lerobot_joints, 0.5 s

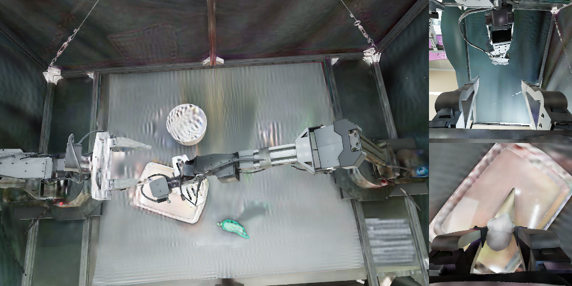R joints 0 40 -21 8 48 -22, -24 129 26, -12 36 -93, 95 30 -1, 36. L joints 1 -56 70 2 -15 -4, 0 172 294, 0 -100 2, 100 0 -4, 68. Camera -146 21 912, 29 -1 -96, -6 -100 -1
{"right_j1.pos": 0.1, "right_j2.pos": 40.4, "right_j3.pos": -20.7, "right_j4.pos": 8.2, "right_j5.pos": 47.8, "right_j6.pos": -22.2, "right_grip.pos": 53, "left_j1.pos": 1.0, "left_j2.pos": -56.1, "left_j3.pos": 70.0, "left_j4.pos": 1.8, "left_j5.pos": -15.5, "left_j6.pos": -3.6, "left_grip.pos": 100}

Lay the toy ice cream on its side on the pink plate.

{"right_j1.pos": 0.6, "right_j2.pos": 40.4, "right_j3.pos": -20.2, "right_j4.pos": 8.4, "right_j5.pos": 45.9, "right_j6.pos": -23.0, "right_grip.pos": 38, "left_j1.pos": 1.0, "left_j2.pos": -56.1, "left_j3.pos": 70.0, "left_j4.pos": 1.8, "left_j5.pos": -15.5, "left_j6.pos": -3.6, "left_grip.pos": 100}
